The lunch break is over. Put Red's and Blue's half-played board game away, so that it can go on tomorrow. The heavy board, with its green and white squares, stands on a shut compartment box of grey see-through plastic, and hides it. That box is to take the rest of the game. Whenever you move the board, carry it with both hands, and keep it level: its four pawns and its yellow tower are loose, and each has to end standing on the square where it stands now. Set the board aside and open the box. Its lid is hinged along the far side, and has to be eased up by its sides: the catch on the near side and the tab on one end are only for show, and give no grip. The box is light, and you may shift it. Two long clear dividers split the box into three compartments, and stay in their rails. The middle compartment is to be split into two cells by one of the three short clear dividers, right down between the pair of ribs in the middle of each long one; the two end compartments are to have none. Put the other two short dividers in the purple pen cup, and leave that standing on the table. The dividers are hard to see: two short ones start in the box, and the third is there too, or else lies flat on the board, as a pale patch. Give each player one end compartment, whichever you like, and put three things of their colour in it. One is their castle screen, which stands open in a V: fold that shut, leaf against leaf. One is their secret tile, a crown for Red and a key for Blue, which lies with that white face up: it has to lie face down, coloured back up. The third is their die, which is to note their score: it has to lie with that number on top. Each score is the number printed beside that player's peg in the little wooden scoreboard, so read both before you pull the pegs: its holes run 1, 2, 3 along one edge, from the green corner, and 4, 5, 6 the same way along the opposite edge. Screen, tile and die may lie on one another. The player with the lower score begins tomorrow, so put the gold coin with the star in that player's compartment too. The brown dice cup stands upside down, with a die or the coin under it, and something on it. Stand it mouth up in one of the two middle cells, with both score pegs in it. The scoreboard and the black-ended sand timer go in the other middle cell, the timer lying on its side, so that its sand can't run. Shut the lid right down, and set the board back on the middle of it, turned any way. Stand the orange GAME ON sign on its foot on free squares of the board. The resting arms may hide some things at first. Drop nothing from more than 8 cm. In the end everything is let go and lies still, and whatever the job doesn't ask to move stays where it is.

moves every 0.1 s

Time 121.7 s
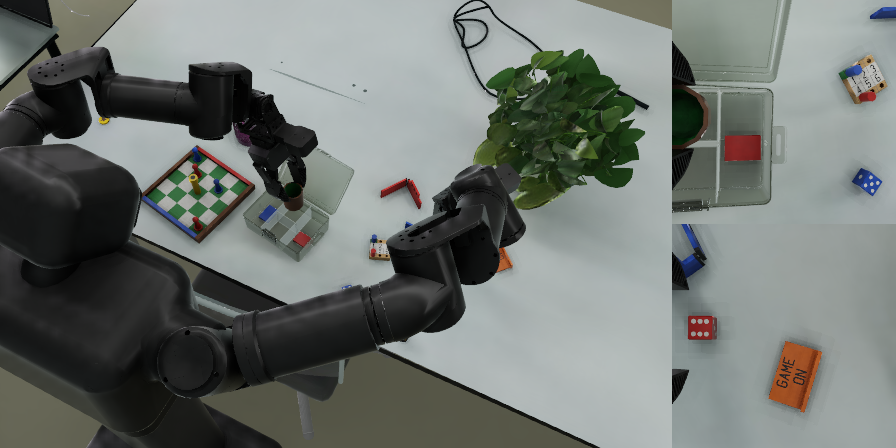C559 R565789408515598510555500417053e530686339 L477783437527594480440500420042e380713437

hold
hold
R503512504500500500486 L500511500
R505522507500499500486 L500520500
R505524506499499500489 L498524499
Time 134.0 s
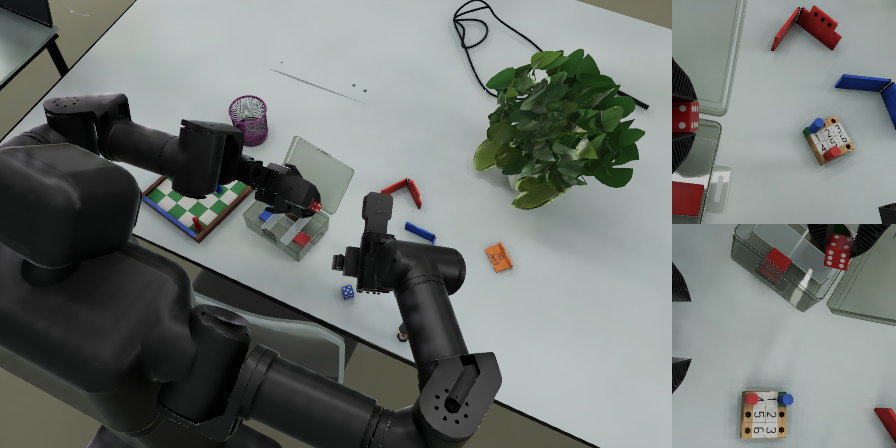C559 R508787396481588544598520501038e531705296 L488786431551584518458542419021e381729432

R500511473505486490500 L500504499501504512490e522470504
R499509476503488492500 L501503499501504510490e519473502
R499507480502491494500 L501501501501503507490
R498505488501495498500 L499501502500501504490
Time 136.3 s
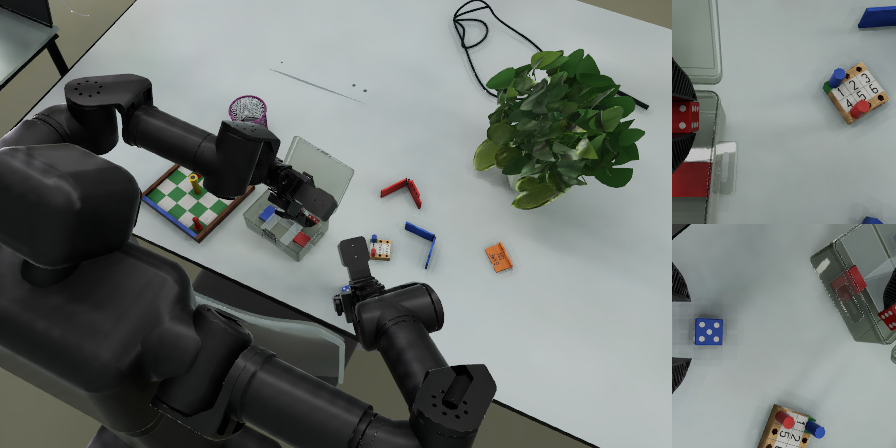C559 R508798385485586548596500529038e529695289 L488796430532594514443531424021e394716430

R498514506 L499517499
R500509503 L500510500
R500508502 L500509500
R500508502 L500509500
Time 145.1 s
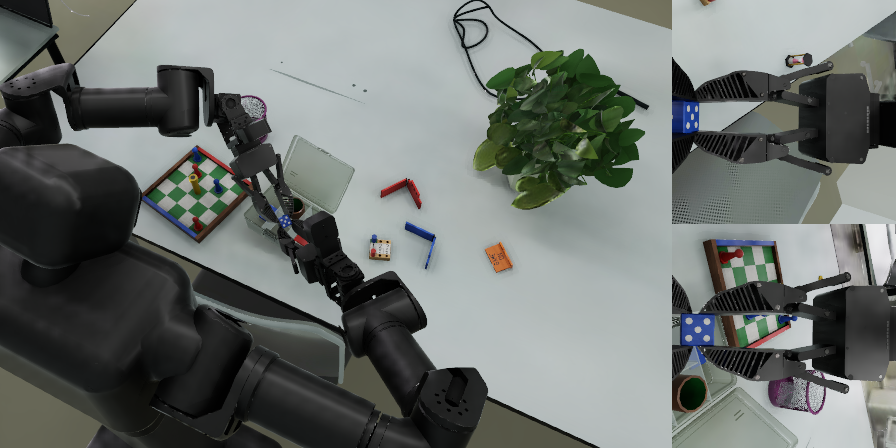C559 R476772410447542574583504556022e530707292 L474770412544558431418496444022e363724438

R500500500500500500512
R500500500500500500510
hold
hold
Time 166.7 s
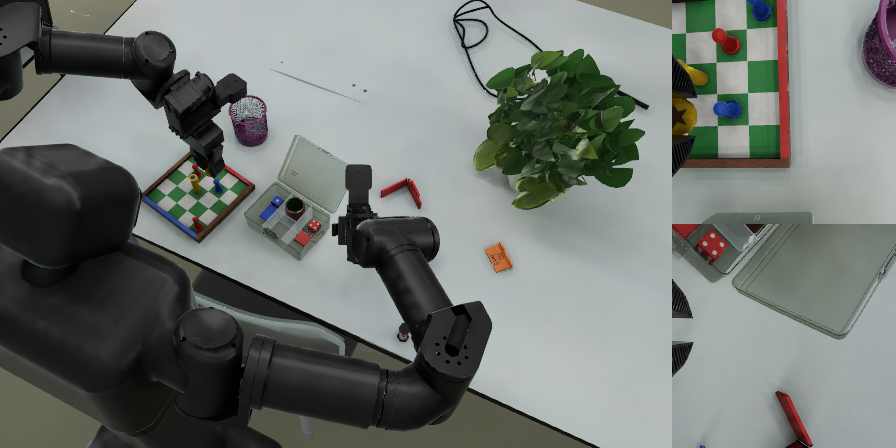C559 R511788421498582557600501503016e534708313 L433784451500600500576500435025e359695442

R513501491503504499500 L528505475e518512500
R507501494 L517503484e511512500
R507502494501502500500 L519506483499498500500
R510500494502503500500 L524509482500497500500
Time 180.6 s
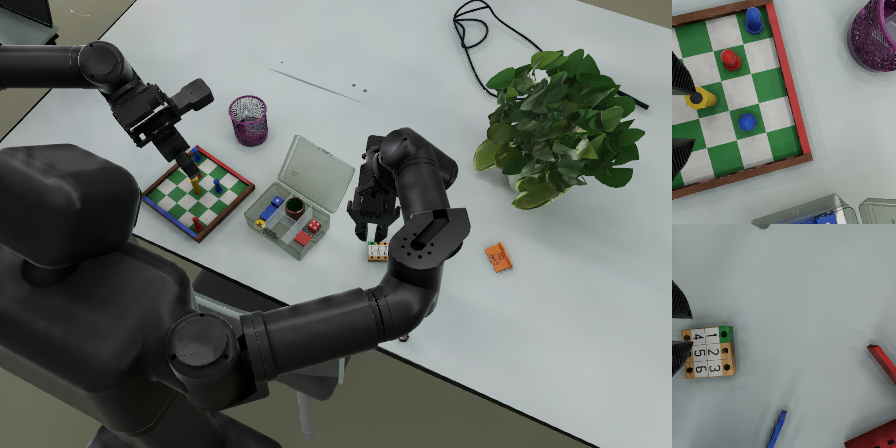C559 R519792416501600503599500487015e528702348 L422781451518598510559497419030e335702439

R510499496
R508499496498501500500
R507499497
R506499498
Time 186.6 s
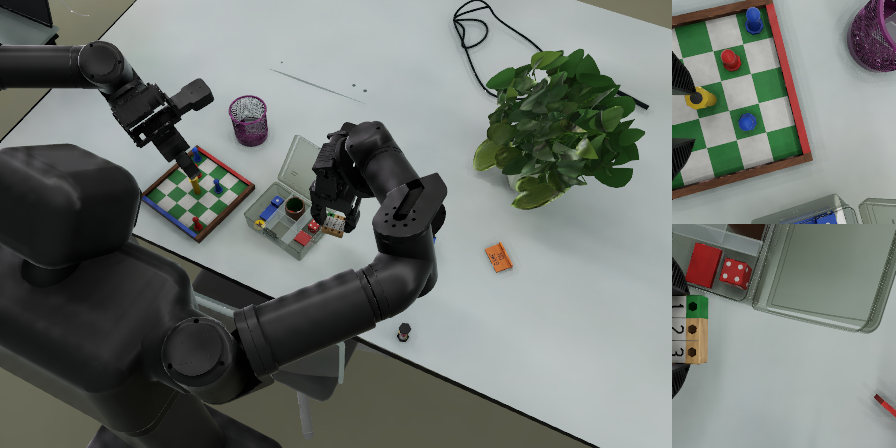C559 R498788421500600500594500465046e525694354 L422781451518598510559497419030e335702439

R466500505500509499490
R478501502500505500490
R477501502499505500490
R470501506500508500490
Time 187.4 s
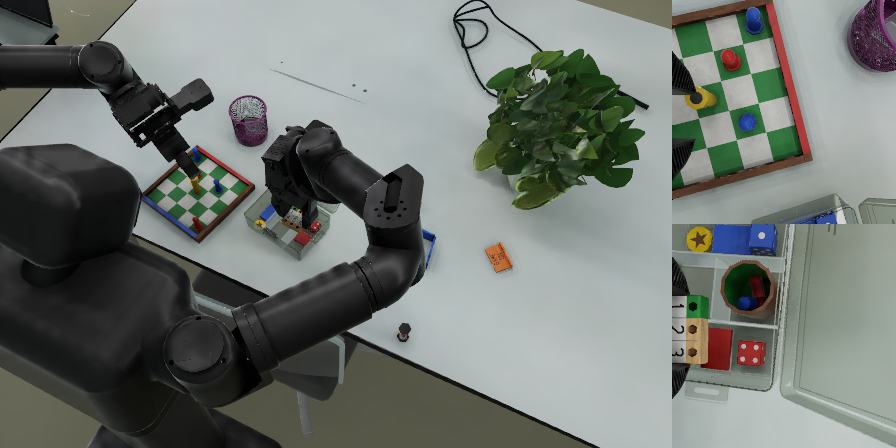C559 R478789425500600500585500447046e522698359 L422781451518598510559497419030e335702439

R482505503500504500490
R485503502500503500490
R489503501499503500490e498514502
R491502501e499516501
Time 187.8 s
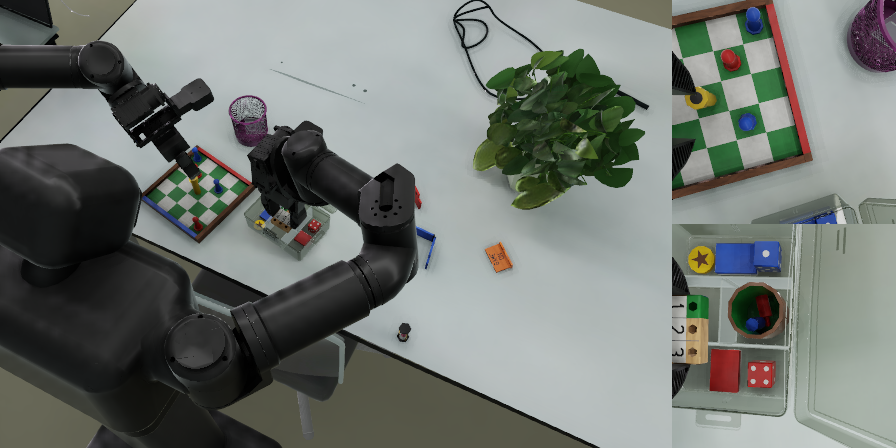C559 R473790426501600500582499443046e520701361 L422781451518598510559497419030e335702439

R491503501500502501490
R493501502
R493501501500501500490
R493501501
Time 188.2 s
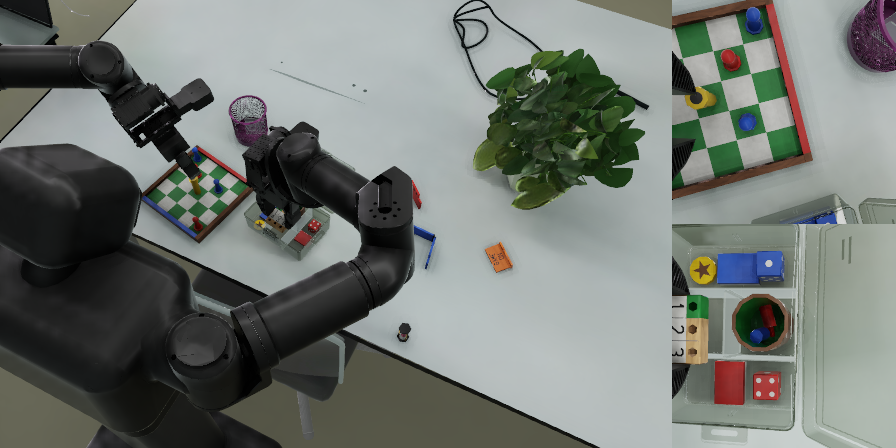C559 R470791427500600500581500441046e519704362 L422781451518598510559497419030e335702439

R494501501500501500490e499510500
R496501500e500510499
R498501500
hold
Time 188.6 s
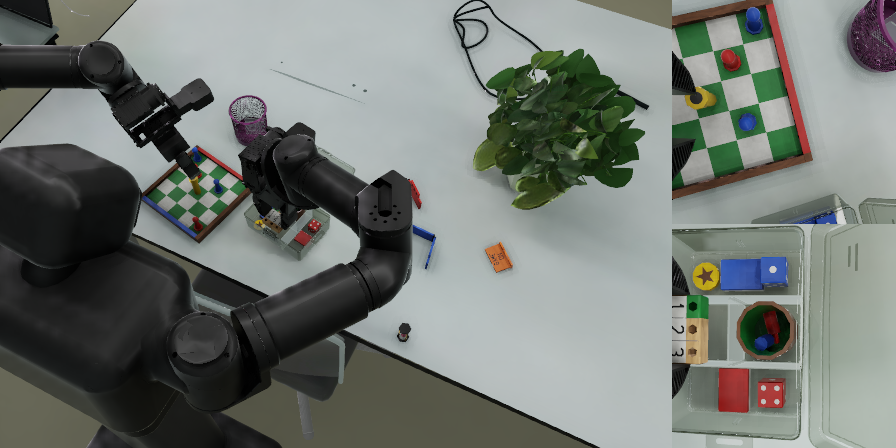C559 R469791427500600500580500441046e519706362 L422781451518598510559497419030e335702439

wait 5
R500505500
R500509500
R499510499
R499509499
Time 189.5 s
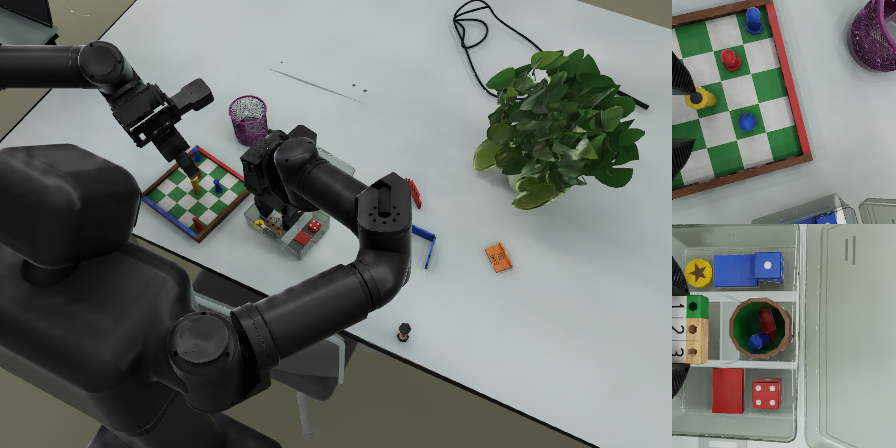C559 R469794427500600500580500440046e519708362 L422781451518598510559497419030e335702439

R499508499
R499507499e499510499
R499507499e499510499
R498507500
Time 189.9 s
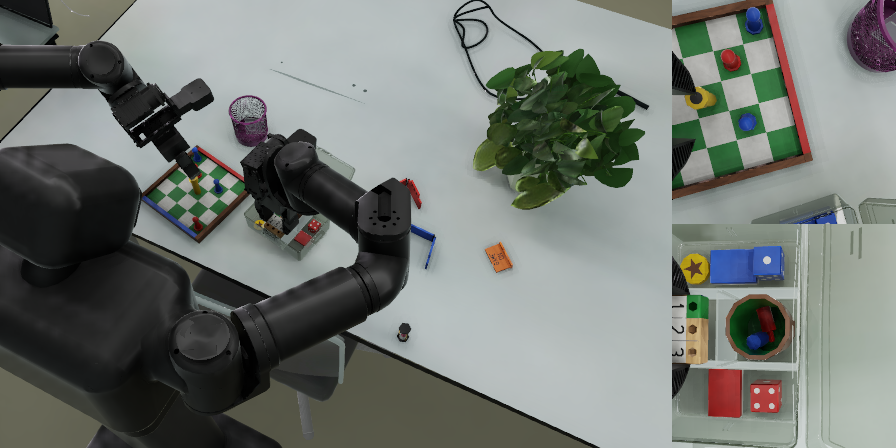C559 R469797427501600500580499440046e518710362 L422781451518598510559497419030e335702439

R499504501
R498501500
hold
hold
hold
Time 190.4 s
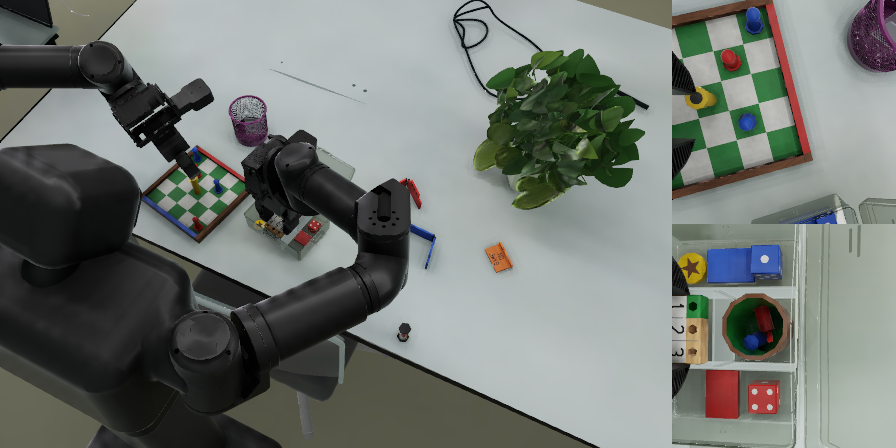C559 R469797427501600500580499440046e518711362 L422781451518598510559497419030e335702439

R499501500500500501514
R499501500500501501512
R500500500500501500509
hold
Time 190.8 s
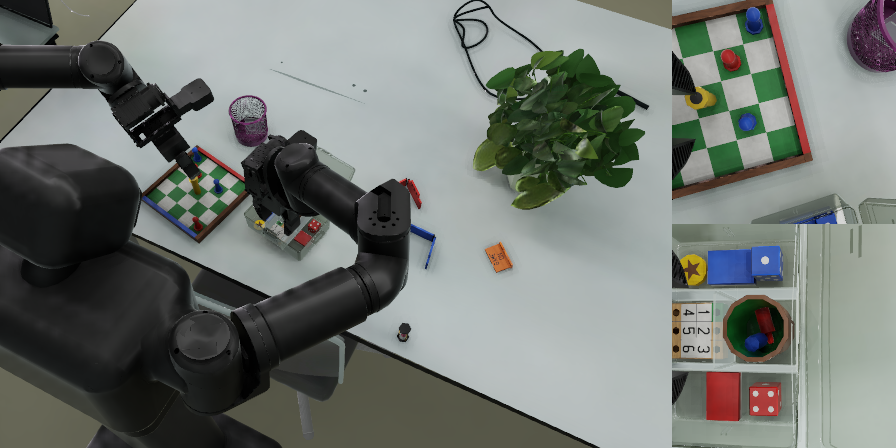C559 R469797427500600500580500440056e518711362 L422781451518598510559497419030e335702439

hold
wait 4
R500489500
R500479500
R510482491502500499500
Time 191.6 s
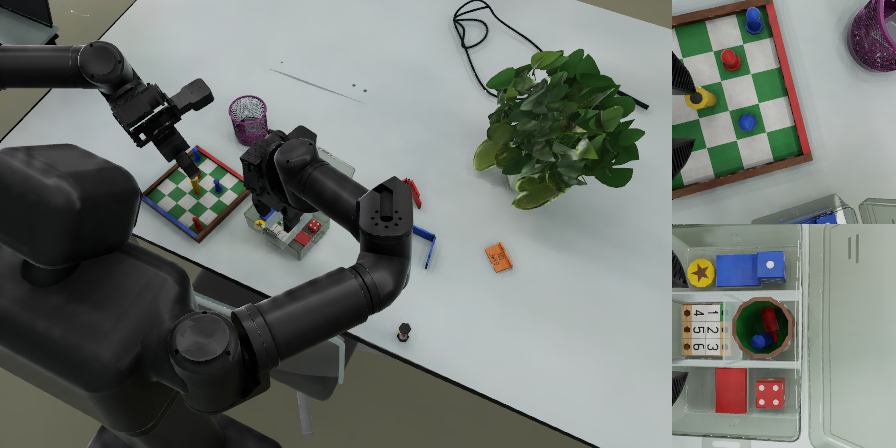C559 R470792426500600500580500440056e520709360 L422781451518598510559497419030e335702439

R521492480503500498500
R526498473502500498500
R513499483
R513499483502500499500
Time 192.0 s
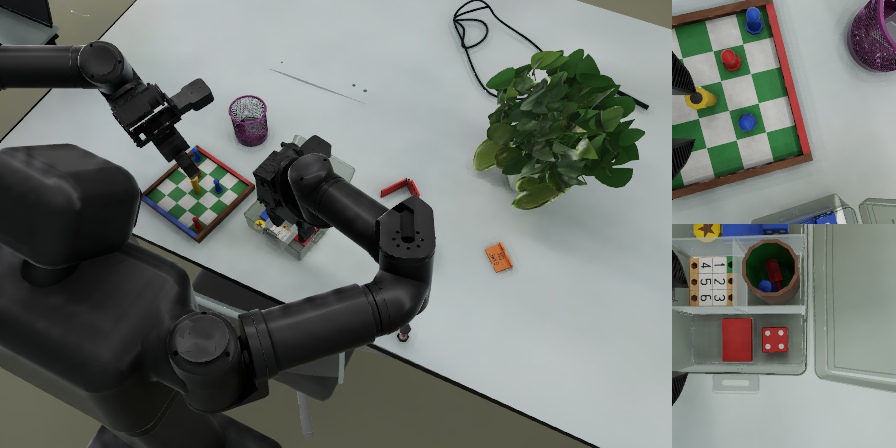C559 R478791418503600504580500439056e526707350 L422781451518598510559497419030e335702439

R519498478503499498500
R526498473503500497500
R513498483
R513499483501500499500
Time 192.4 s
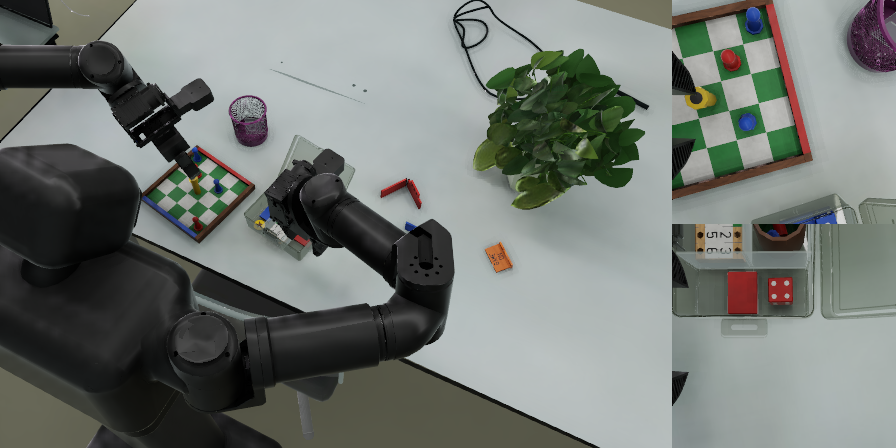C559 R486790410506600507580500439056e531705339 L422781451518598510559497419030e335702439

R519498478502500499500e509489471
R525498472503500498500e510488463
R514498483
R513499483501500499500
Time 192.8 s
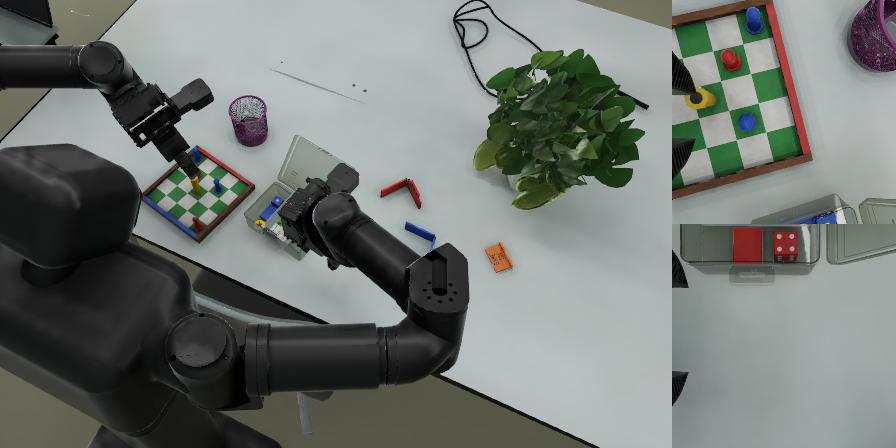C559 R494789402509599511579500439056e534702328 L422781451518598510559497419030e335702439

R519498478502500498500
R525498472503501498500
R513499483
R513499483501500499500
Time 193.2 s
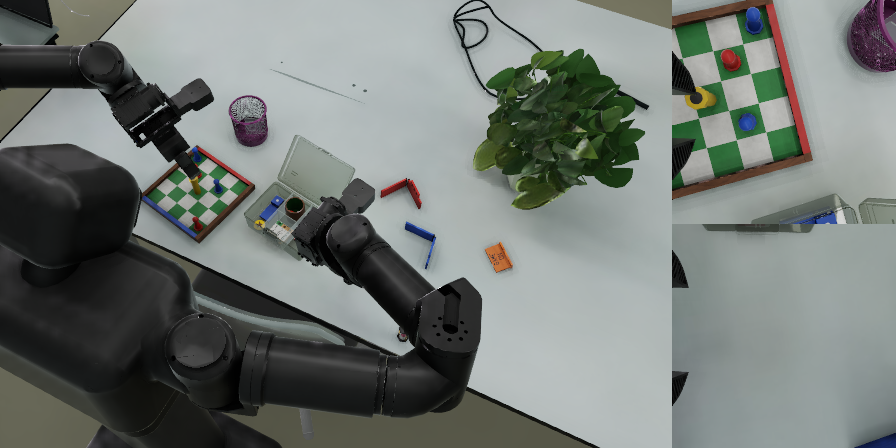C559 R502788394511598514579500439056e534701315 L422781451518598510559497419030e335702439

R519497478502499498500
R525498473503500498500
R513499484
R513499483501500499500
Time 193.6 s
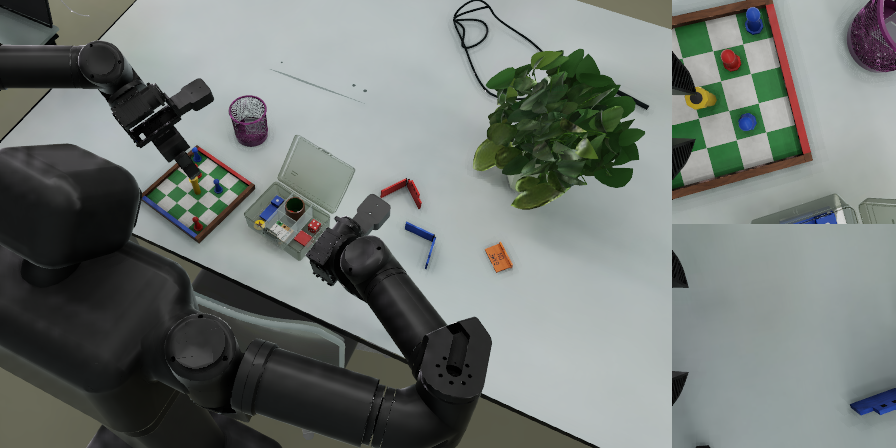C559 R509787386514597518579500439056e533701301 L422781451518598510559497419030e335702439

R519497478502500498500
R525497473503501498500
R513499484
R514498485502500499500
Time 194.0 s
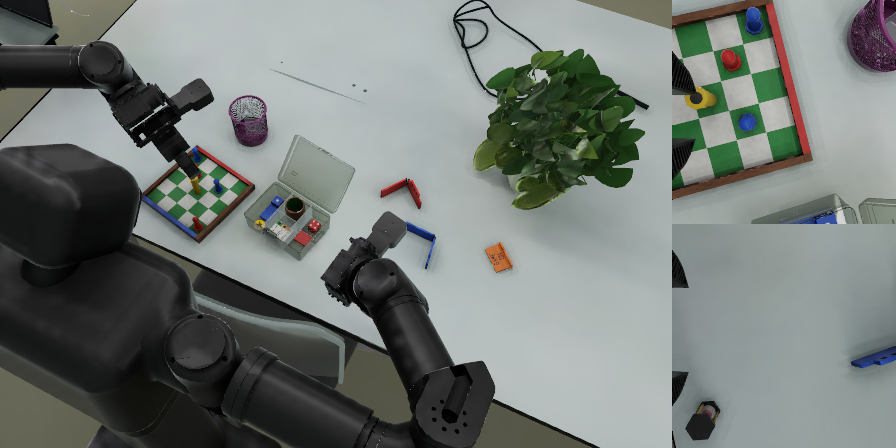C559 R517786378516596521579500439056e529700289 L422781451518598510559497419030e335702439

R520497479503500498500
R524497476502501498500
R514498485
R512498488502500499500
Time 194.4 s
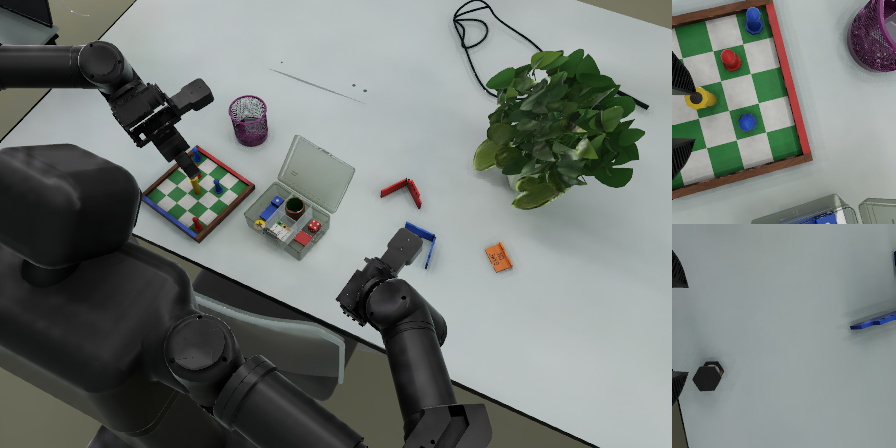C559 R525785370519595523579500439056e524700279 L422781451518598510559497419030e335702439

R512498488
R512498487501501499500
R510498491e491506487
R507499492501500499500e492506489
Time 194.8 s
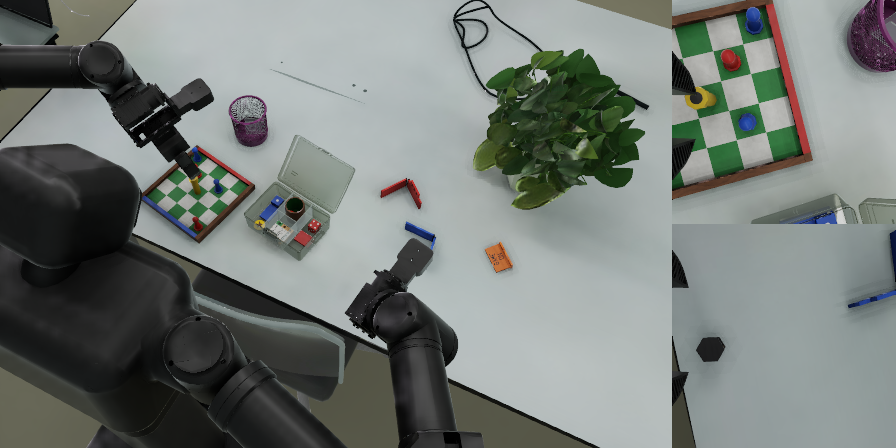C559 R529784366520595525579499438056e521701273 L422781451518598510559497419030e335702439

R506500494
R504500495
R505499496501500500500
R505500496
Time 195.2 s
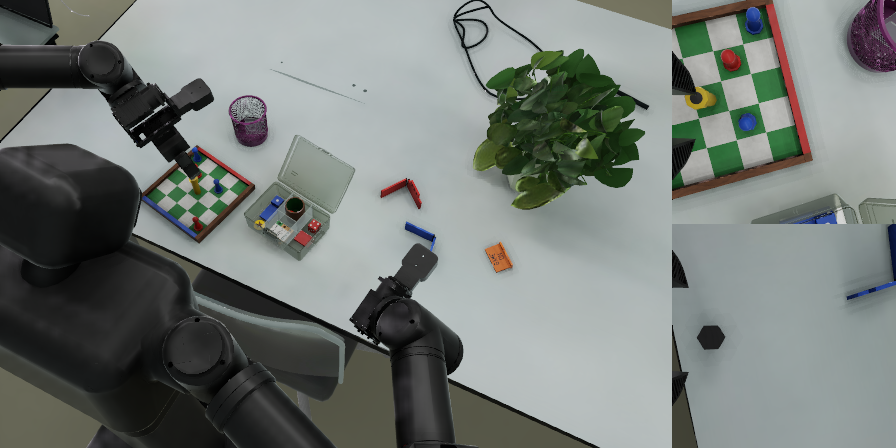C559 R531784364521594526579500438056e519702271 L422781451518598510559497419030e335702439

R505500495
R504499496
R503499498
hold
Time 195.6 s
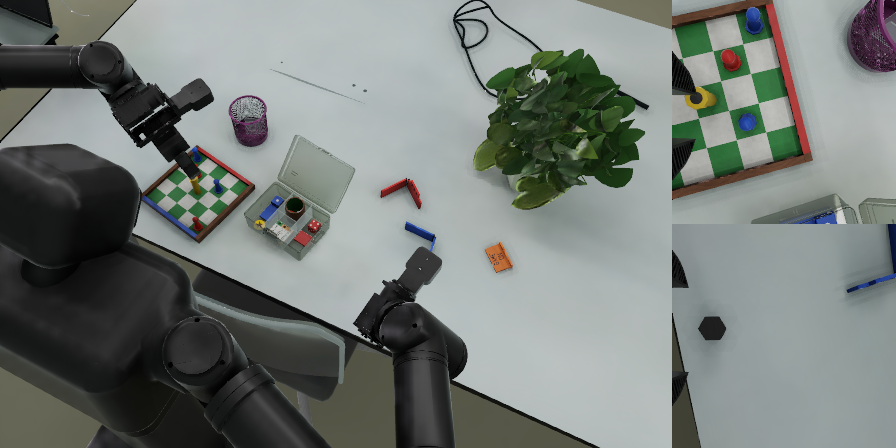C559 R532783362521594526579500438056e518702269 L422781451518598510559497419030e335702439

hold
hold
R503512504501499499483
R504521508501498499483
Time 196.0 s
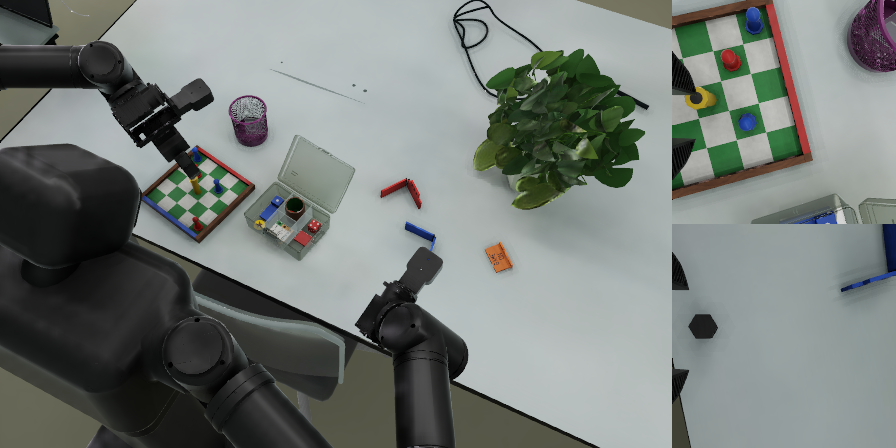C559 R533786364522594528579500439048e518702270 L422781451518598510559497419030e335702439

R501524507499498501486
R501514503499499501494
R501512501
R501513502
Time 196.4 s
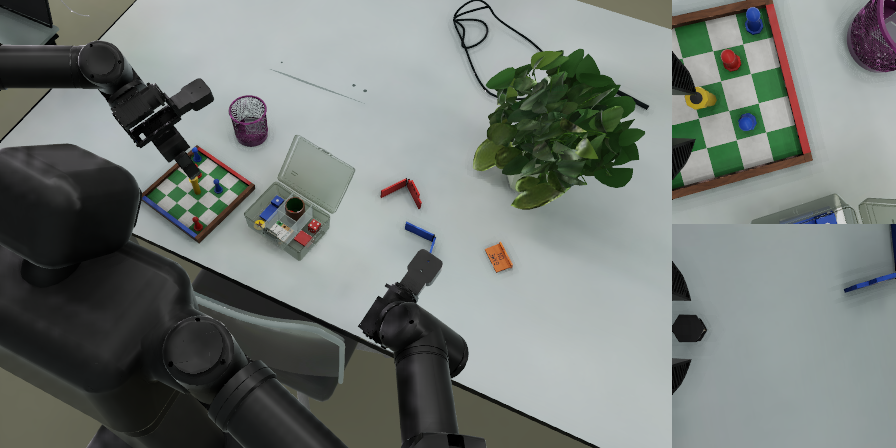C559 R534792366521594528580500440039e521702274 L422781451518598510559497419030e335702439

R499514501
R500511501
R500509500
R500508500
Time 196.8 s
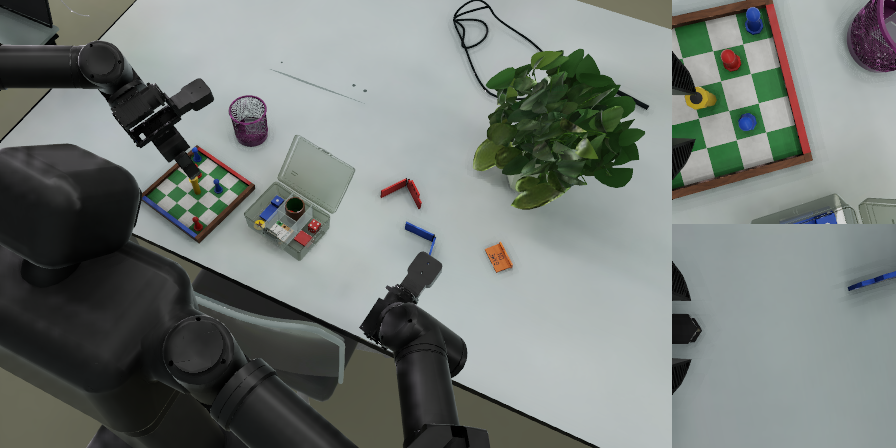C559 R535795367521594528580500440039e522702276 L422781451518598510559497419030e335702439

R499508500
R499508500
R499508500499499500500
R499506500
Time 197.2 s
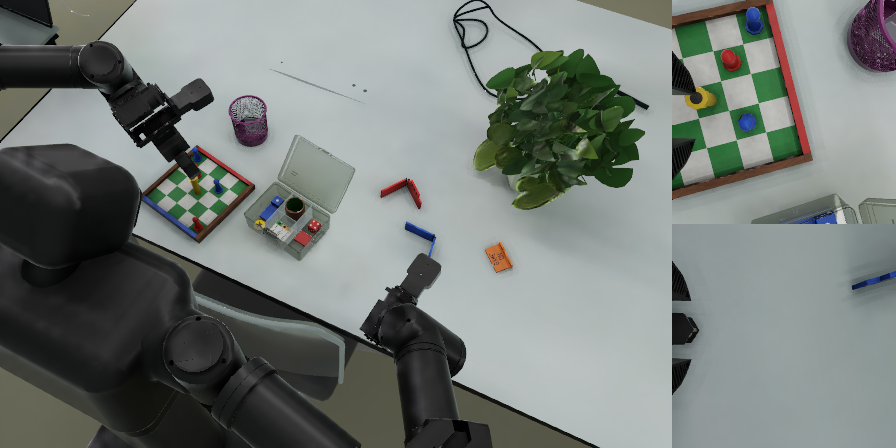C559 R535798367521594528581499441039e523702277 L422781451518598510559497419030e335702439

R499503500
hold
R499502499
R499502499
R499501499
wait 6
R499501500500500501474 L509500490502503498500
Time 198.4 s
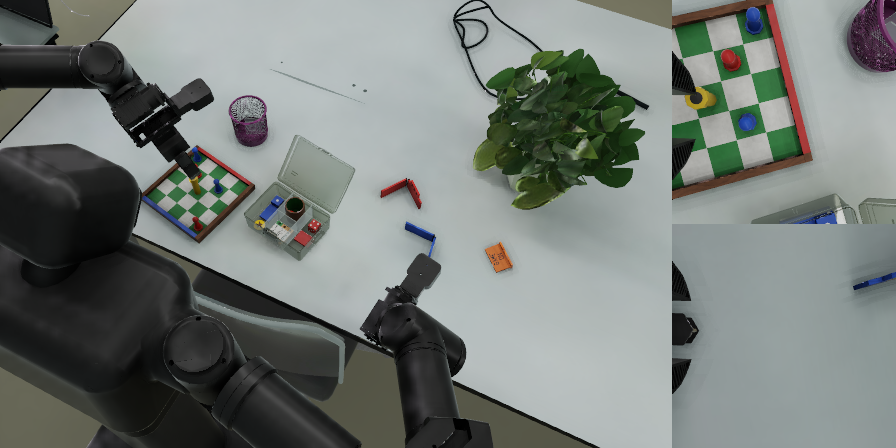C559 R535798367521594527581500441036e523702277 L422781451519598511559498419030e335702439

R499501500500500500474 L517500480503505495500
R500501500500500500480 L521500472503507494500
R500501500500500500492 L520500472503506494500
R490490506500498504493 L520500473502506494500
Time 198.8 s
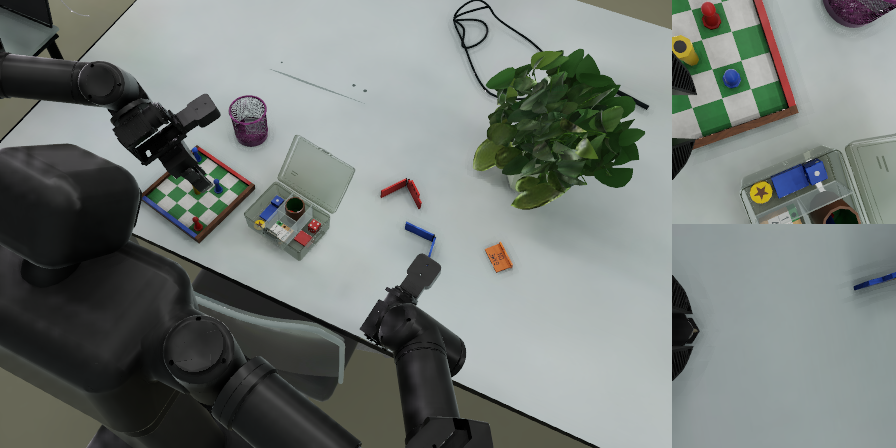C559 R534798367519594527581501441021e524702278 L431781442528595514552497415030e336704440

R481480512500497508493 L518501475502506494500
R486479514501497505490 L513501482501504496500
R484487516500497506490 L511501483501504497500
R474492519499496510490 L513500484502504496500
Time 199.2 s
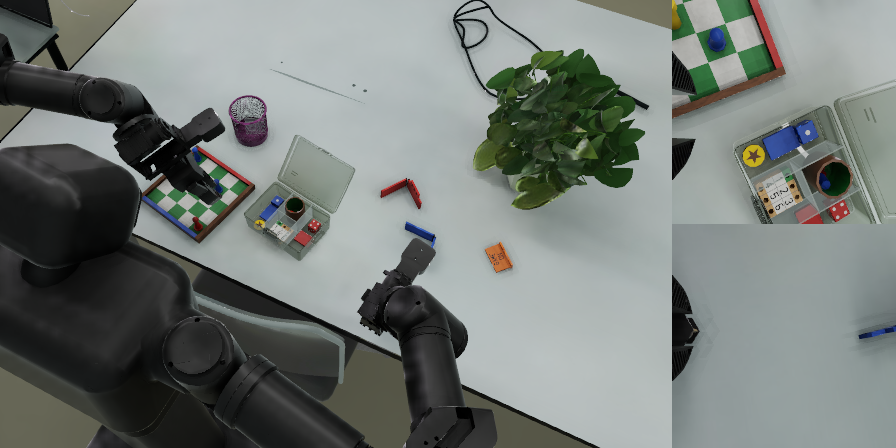C559 R525792372506596527583510445021e526702281 L436781435535593515546497412030e337706440

R473492522500496511490 L513500481502504495500
R485495514500497507490 L508500487501502497500
R484496514500497507490 L508501487500502498500
R476494518500497510490 L511500486501503497500
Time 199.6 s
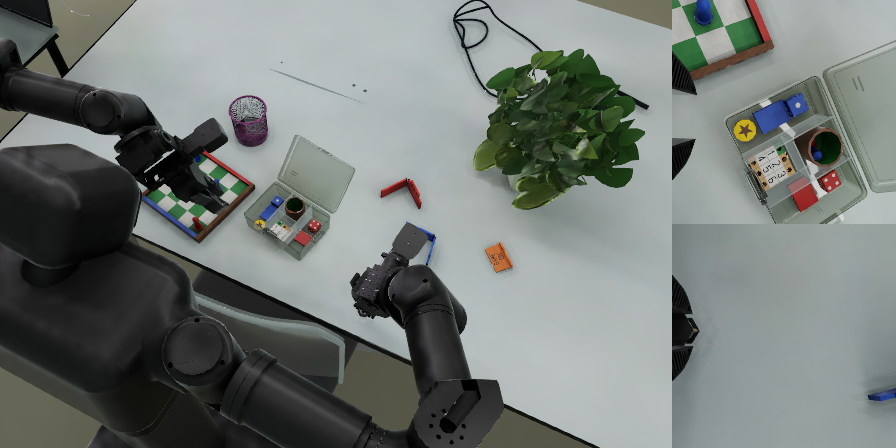C559 R515790379492596526583521448021e529701289 L441781430540591515543496410030e339708440

R471493521500496511490 L513500482502505496500e506513499
R484495513500497506490 L508500488501503497500e503511499
R484495513500497507490 L508501486501502497500
R476494518499496510490 L512500485502503496500
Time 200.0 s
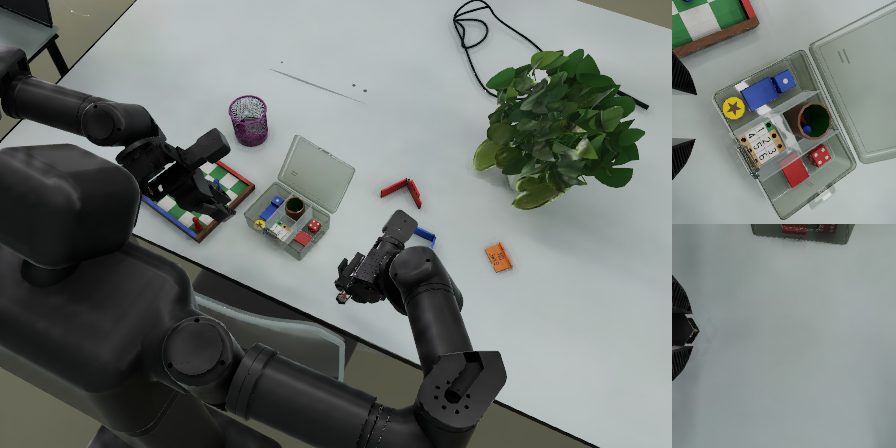C559 R505788385477594524582532452021e532700297 L445780425545588516539497408030e340712440

R472493522499495511490 L513501480501505496500
R484496514500498507490 L507501488501503498500
R484497512500498507490 L508501487501502498500
R475495516499497510490 L511501485501503496500
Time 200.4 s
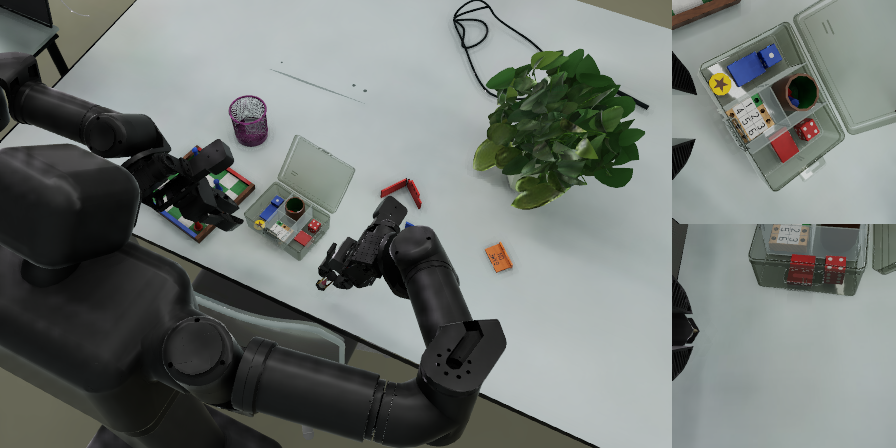C559 R496786391464591522579542455021e534699306 L450780420550585516535498406030e343714440

R470494520499495511490 L512501480501504496500
R484496513500497507490 L507501487501503498500
R484496513500497507490 L508501487501503498500
R475495517499497510490 L511501486502503497500
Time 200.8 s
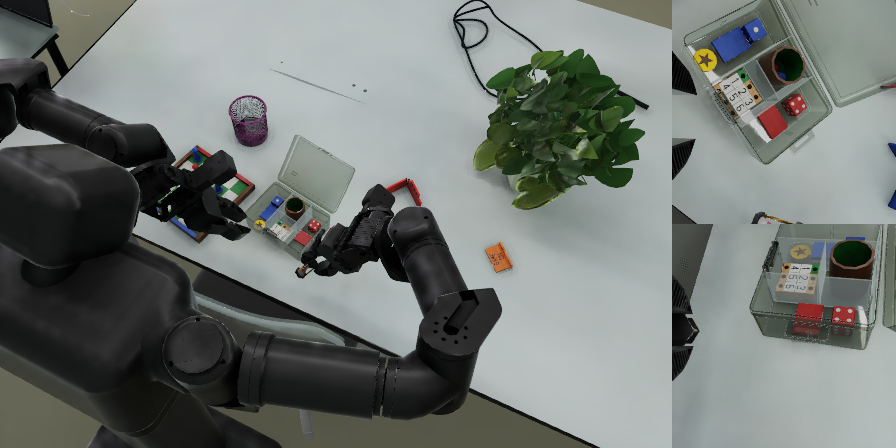C559 R486784398451585519575552459021e534699316 L454780414554583516531498405030e346716440

R470494521499496511490 L512502481501504496500
R484497512500497507490e499496522 L507502487500503498500
R483496513500497507490e498496523 L507501487501503498500
R479496515499497508490 L510500486502503497500e507513497
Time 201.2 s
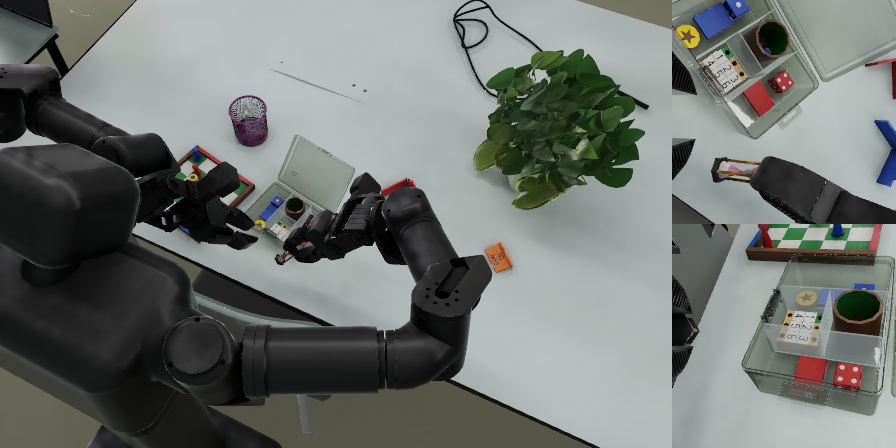C559 R477782404439578516569562462021e534698327 L458780409558580516527500404030e350719440

R477495515499497509490 L509502484501503497500e507514497
R483497512499498507490 L508501487500502497500
R491498508500499504490 L504500492
R497499504 L504506496
